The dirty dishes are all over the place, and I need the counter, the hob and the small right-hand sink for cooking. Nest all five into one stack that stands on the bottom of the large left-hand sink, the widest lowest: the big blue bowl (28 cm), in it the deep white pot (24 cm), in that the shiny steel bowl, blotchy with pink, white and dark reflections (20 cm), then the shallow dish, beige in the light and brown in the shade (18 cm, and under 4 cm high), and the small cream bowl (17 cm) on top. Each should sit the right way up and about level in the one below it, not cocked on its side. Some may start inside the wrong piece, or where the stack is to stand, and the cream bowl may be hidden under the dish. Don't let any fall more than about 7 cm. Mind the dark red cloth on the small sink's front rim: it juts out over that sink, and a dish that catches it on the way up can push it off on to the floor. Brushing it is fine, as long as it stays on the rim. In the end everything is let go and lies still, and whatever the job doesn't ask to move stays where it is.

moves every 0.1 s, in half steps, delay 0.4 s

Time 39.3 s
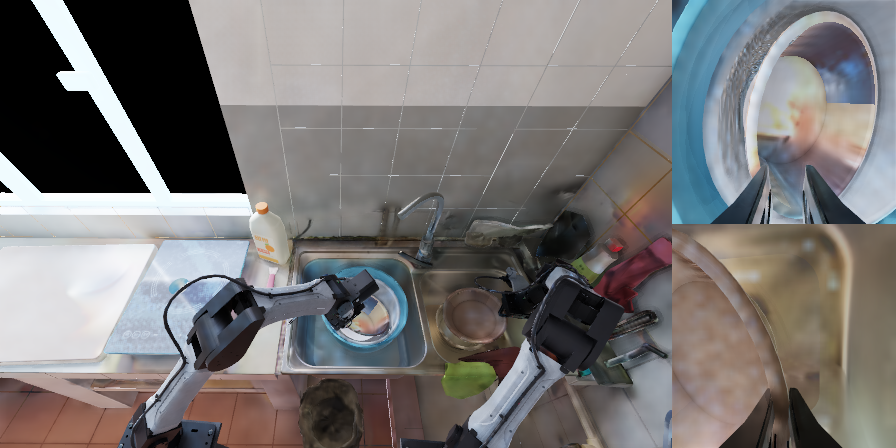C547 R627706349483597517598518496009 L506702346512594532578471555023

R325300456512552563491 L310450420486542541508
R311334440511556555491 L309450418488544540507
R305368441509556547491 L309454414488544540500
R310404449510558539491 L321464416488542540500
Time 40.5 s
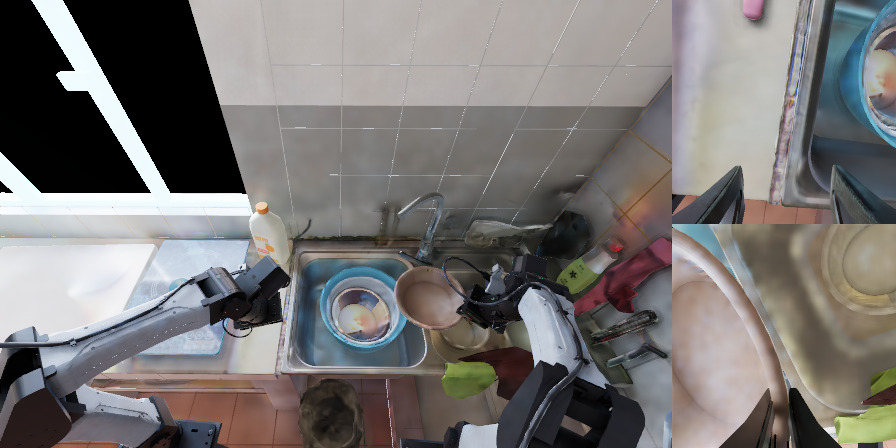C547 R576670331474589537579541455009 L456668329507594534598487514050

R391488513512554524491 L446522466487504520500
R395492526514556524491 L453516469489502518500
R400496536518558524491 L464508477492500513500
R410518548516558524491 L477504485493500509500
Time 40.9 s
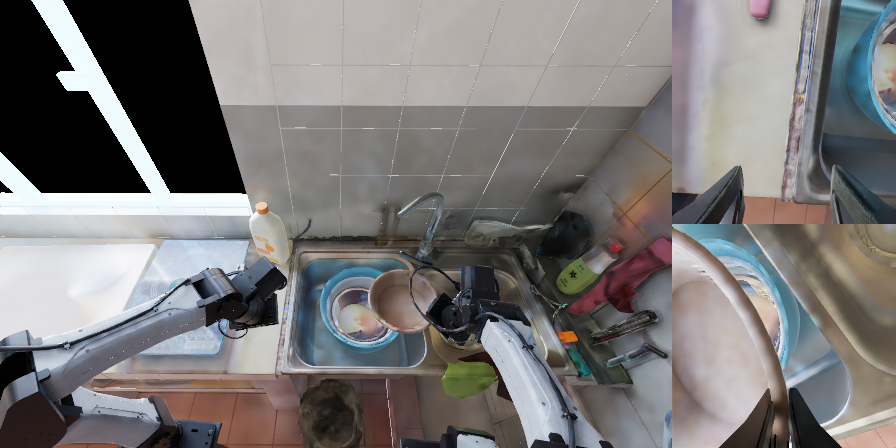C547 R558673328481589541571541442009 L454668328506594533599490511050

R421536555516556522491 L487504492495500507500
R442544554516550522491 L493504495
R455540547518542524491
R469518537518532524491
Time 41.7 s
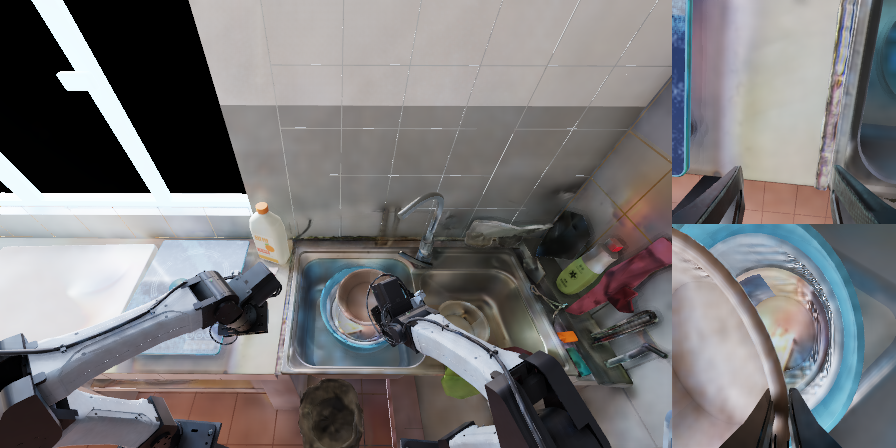C547 R533690336498588547549542424009 L448670324497596528600500510050

R480480499505506519491
R479482497505506519491
R481482495503506520491
R481482495503504518491
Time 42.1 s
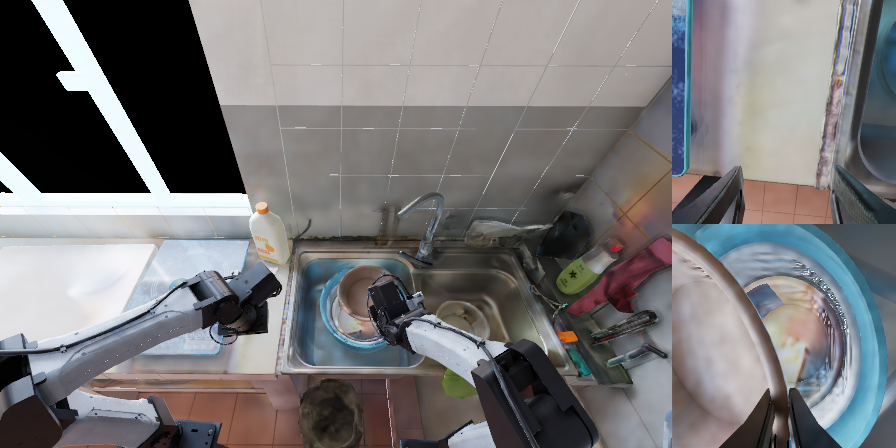C547 R533691339500585552545547424009 L448670324497596528600500510050

R484480498502502516491
R486480500504500514491
R490486500504500510491
R494494499
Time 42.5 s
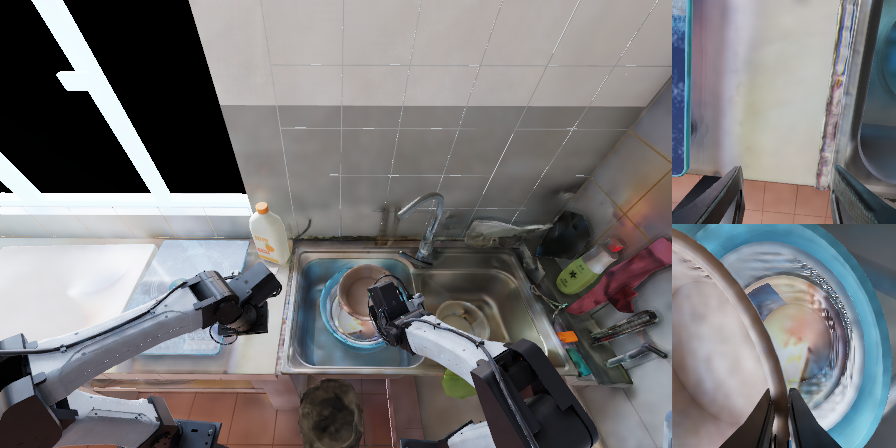C547 R533692339499585553542548423009 L448670324497596528600500510050

hold
hold
hold
hold
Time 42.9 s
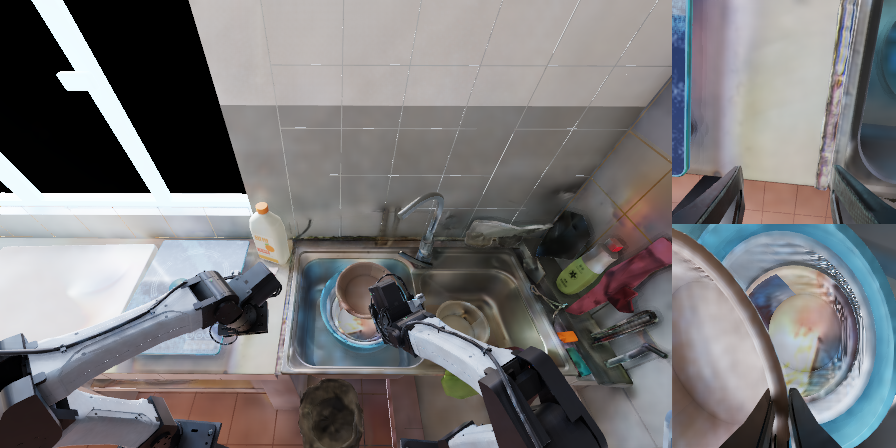C547 R531689339494584554538552423009 L448670324497596528600500510050

hold
R500510502497498496491
R500518502493498497491
R500544502487498494491
R501568504479496493491
R501592506472496490491
R500596512470494490491
R496580525473494494491
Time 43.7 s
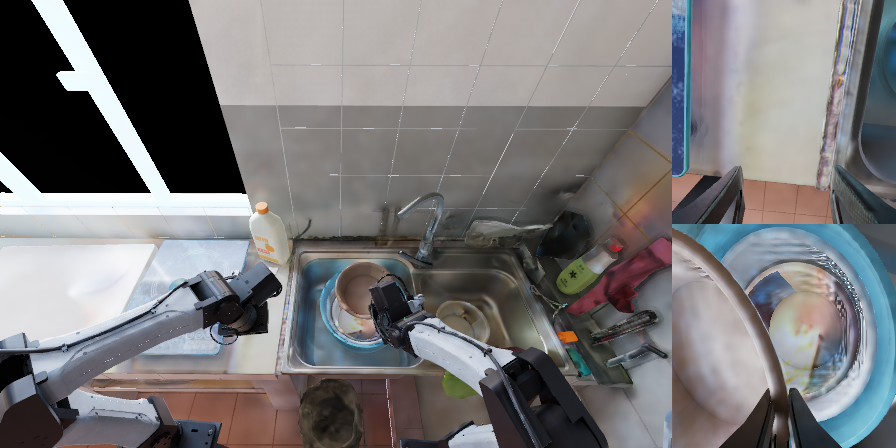C547 R530690339494584554537552423009 L448671324497596527600500510050

R495568531477492497491
R494550529482492501491
R495542519484492500491
R498530512486492500491
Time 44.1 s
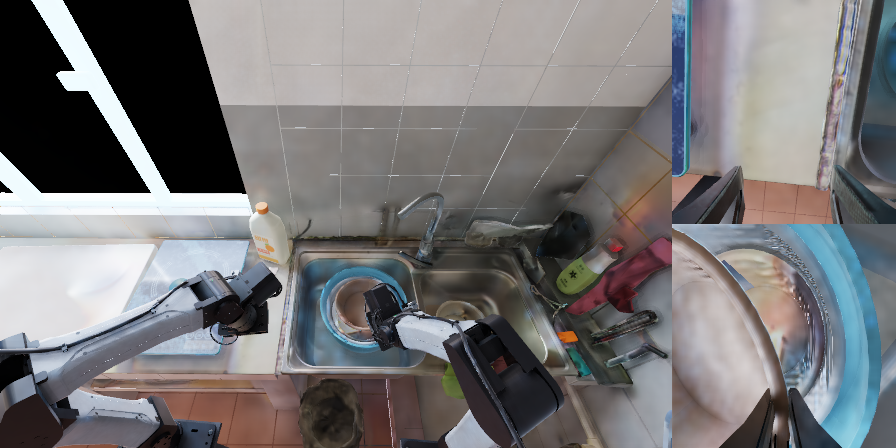C547 R530704337497592539541537416009 L448671324497596527600500510050

R501524508486494500491
R505518505490496498491
R506516501490496498491
R508516497489496496491
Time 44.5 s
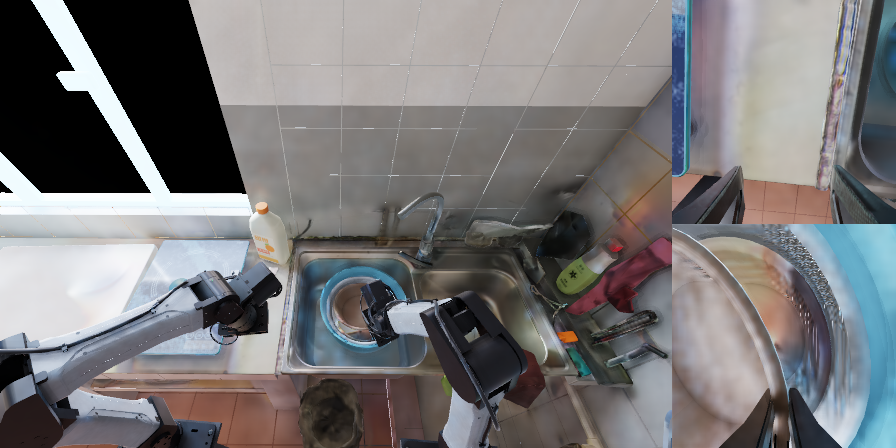C547 R529712340496595532542531415009 L448671324497596527600500510050

R508516497489496496491
R508516501489496496514
R507516503489496496513
R506508497491496495511
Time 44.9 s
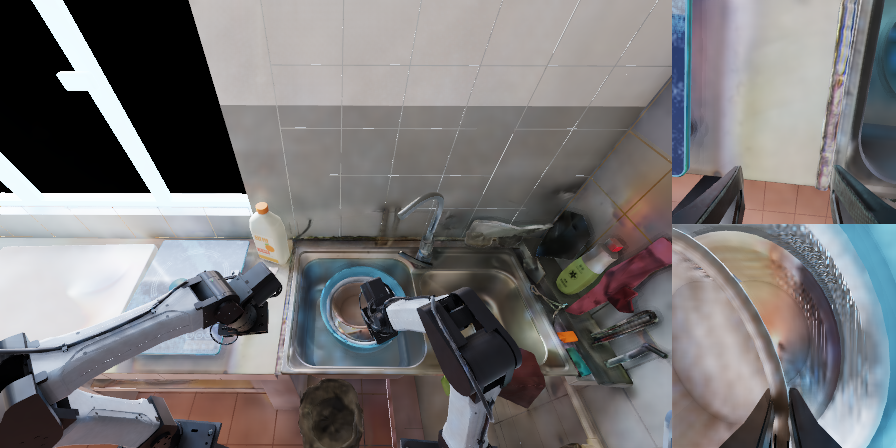C547 R528712342494595531542531415009 L448671324497596527600500510050

R506504487489496496500
R506486485489496496500
R507468483489496496500
R520440483487492496500
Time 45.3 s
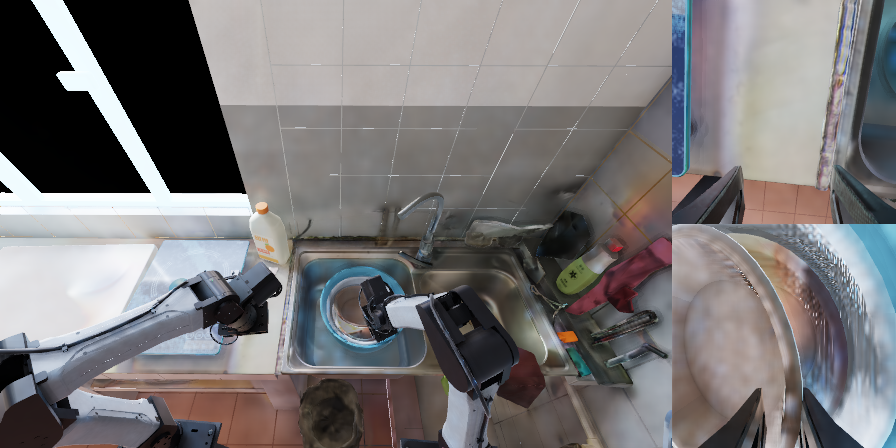C547 R528713343494595531542531415022 L448671324497596527600500510050

R532416483487488496500
R565404490481478495500
R591406488474468492500
R624428479466456487508
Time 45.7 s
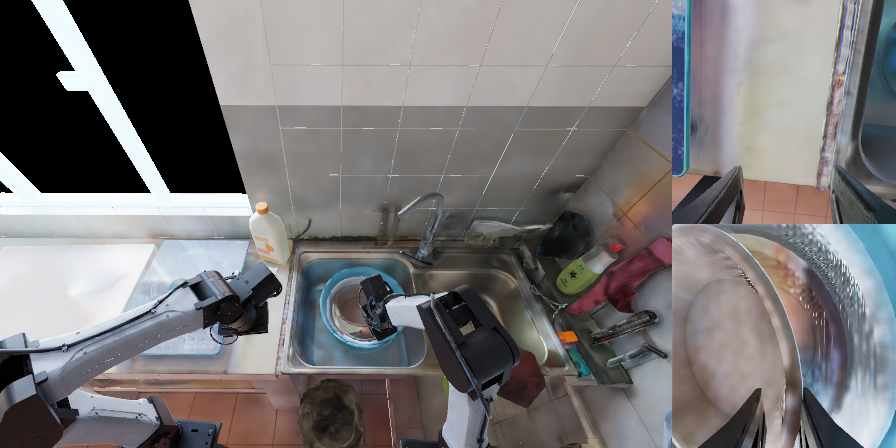C547 R528711343494595530543530415022 L448671324497596527600500510050

R639450458457446484508
R647476441453436485510
R646492437454432489506
R644518437454428493508
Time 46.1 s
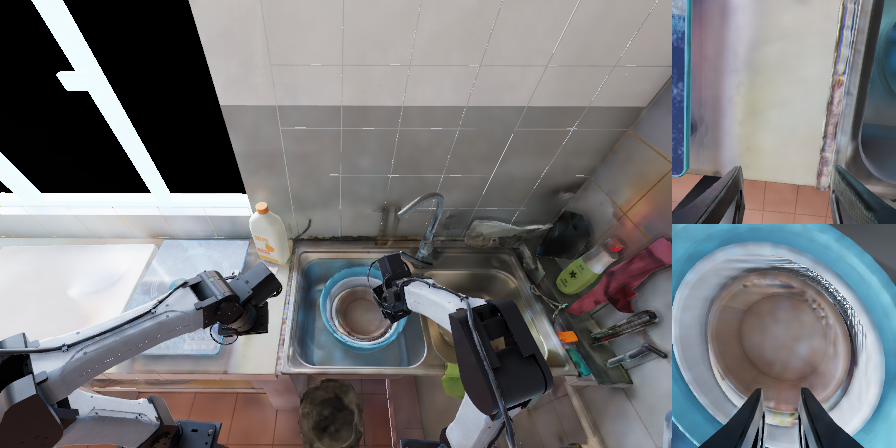C547 R538694350492594533547533418023 L448671324497596527600500510050

R640540436455428497505
R634554439460428500507
R631556443464428504505
R626562450469430507500
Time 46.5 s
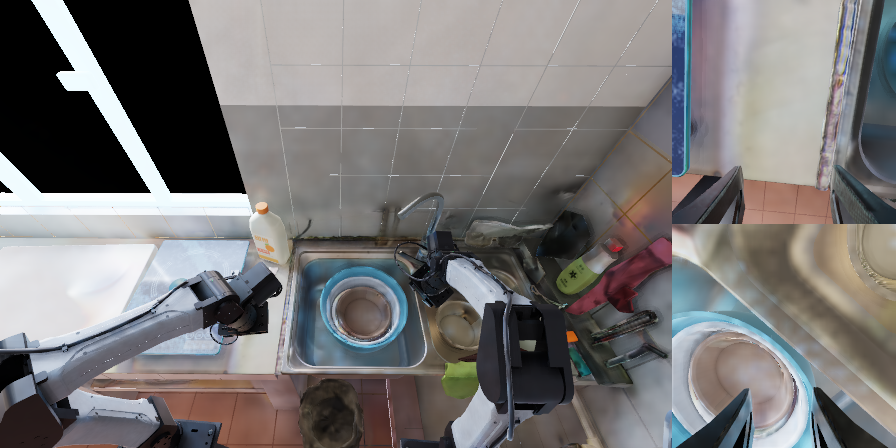C547 R564685353495597525565522427036 L448671324497596527600500510050

R622566453473432508500
R611574448479440509500
R603580446483446511500
R579588447491458509500
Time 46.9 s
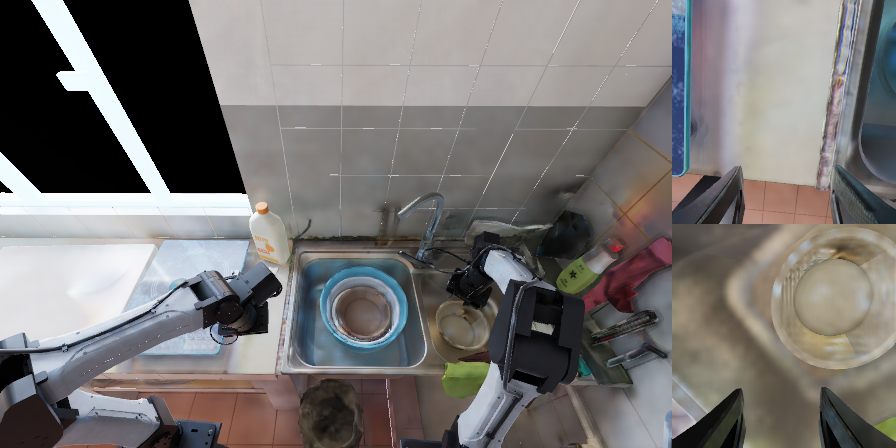C547 R591691352497599513583510445044 L448671324497596527600500510050

R564596458500466510500
R534596468502474510500
R510600476500480512500
R486588476496486515500
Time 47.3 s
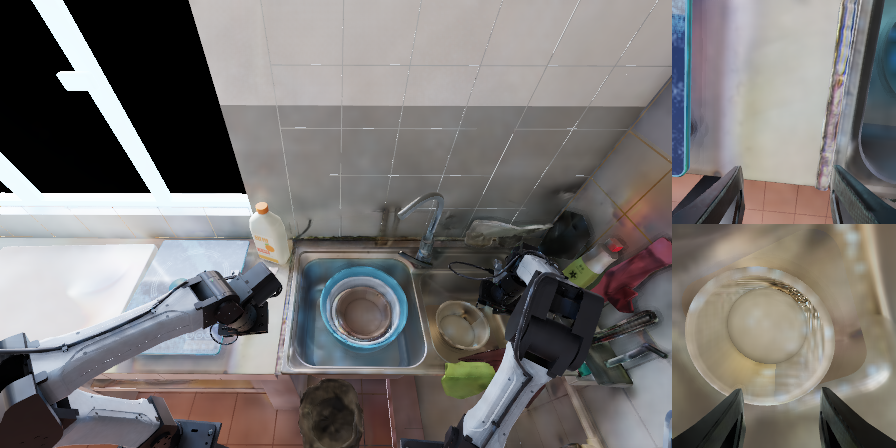C547 R614700348496600508593507465044 L448671324497596527600500510050

R476572473492490515500
R469552472492494515500
R469540472490494516500
R467538469488496516500
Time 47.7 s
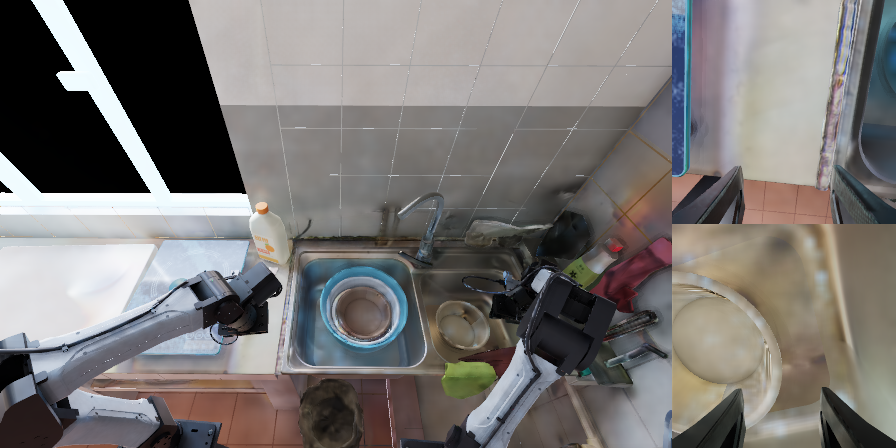C547 R625711346497599512596506474044 L448671324497596527600500510050

R464536465486496516500
R464538465487496518500
R464538463485496519500
R466534465486498516500
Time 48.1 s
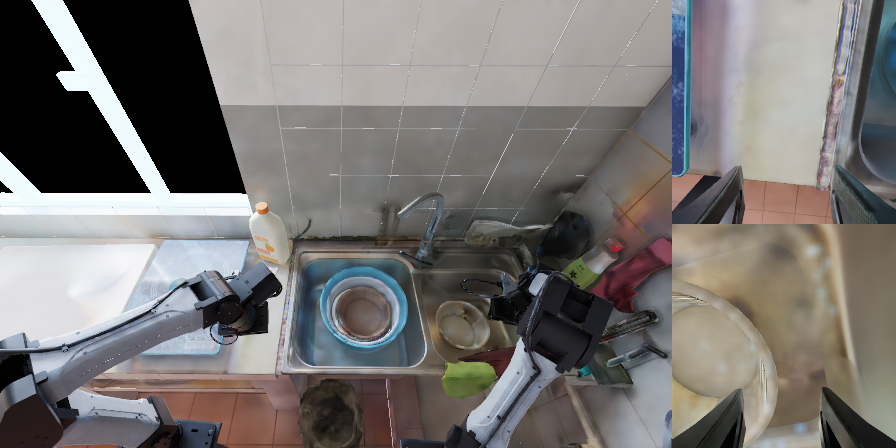C547 R625714347498599515597506477044 L448671324497596527600500510050

R473522472488498512500
R482508478491500509500
R490498489495500505500
R495498493
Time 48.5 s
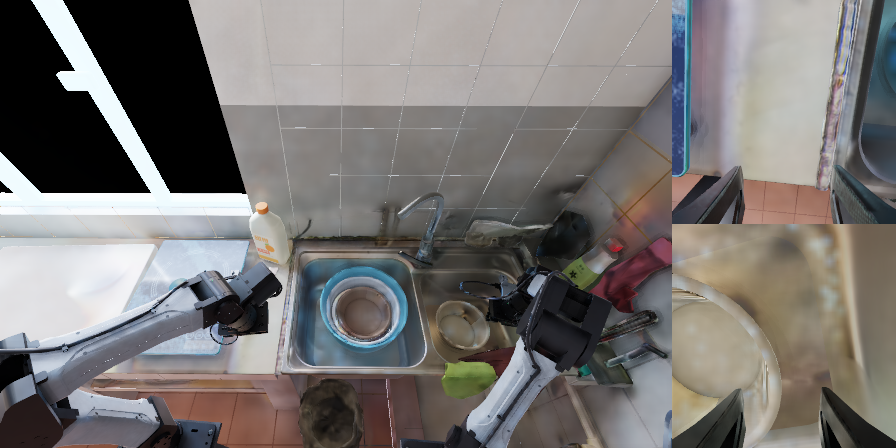C547 R624717347495599514597508478044 L448671324497596527600500510050

R499498496
hold
R502498502
R504498501
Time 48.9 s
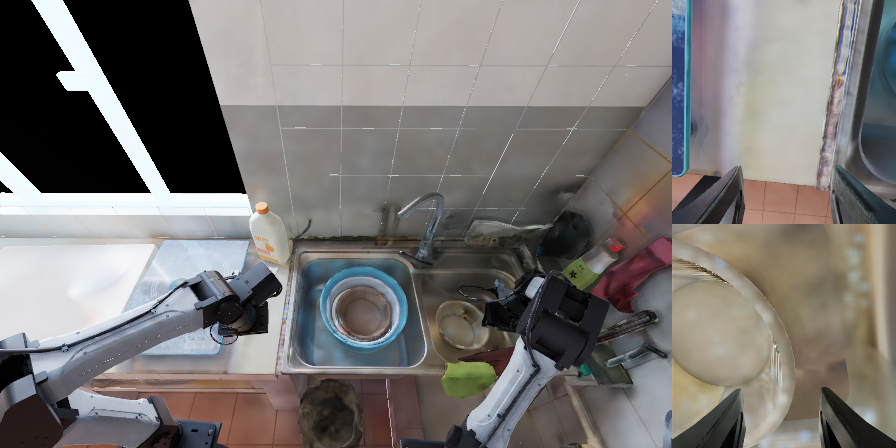C547 R621719344491599510597511478044 L448671324497596527600500510050

R505498503
R505498503
R505498503
R505496503
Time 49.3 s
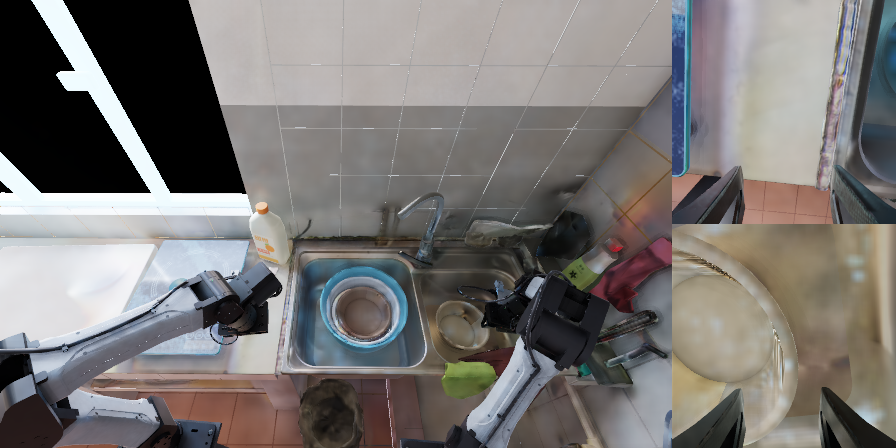C547 R620719343490599509597512478044 L448671324497596527600500510050

R505498503
R505498503
R505502503
R505508505
R503520508
R504532510
R504540514
R509544519505502495500
R512536524509502493500
R512530526509502493500
R512520526509502493500
R510516523509502493500
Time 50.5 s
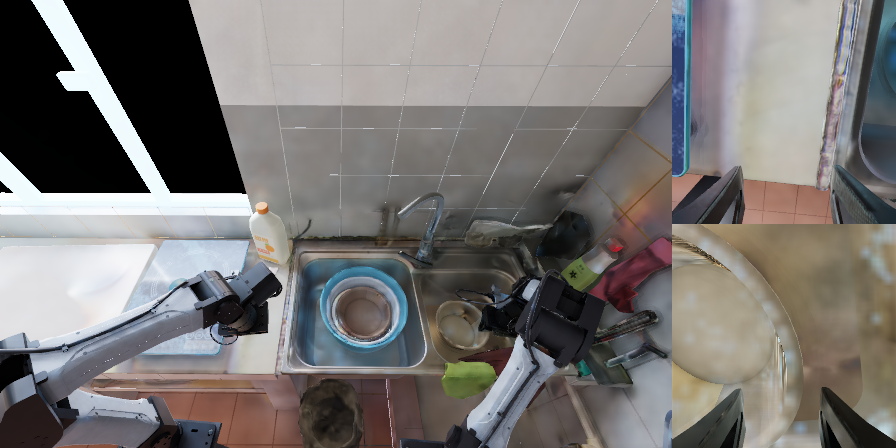C547 R619724342487599505596513477044 L448671324497596527600500510050

R511510521507504493500
R509506521507504493500
R509504517507504495460
R507504517507504495460
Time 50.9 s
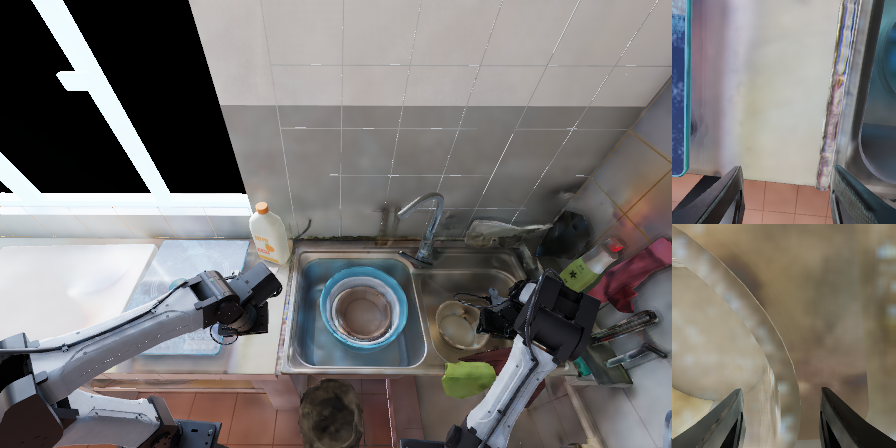C547 R620729342488599506597513478044 L448671324497596527600500510050

R506504515505504495478
R510508511503502491485
R512508510503502491486
R511508508503502491486
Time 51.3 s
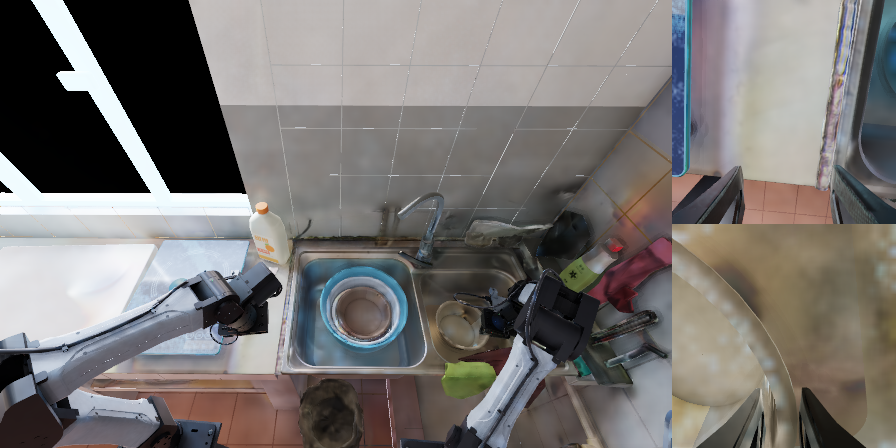C547 R620729343487599507596514477019 L448671324497596527600500510050

R511508508503502491490
R511508508503500491490
R511508508503500491490
R511506508503500491490
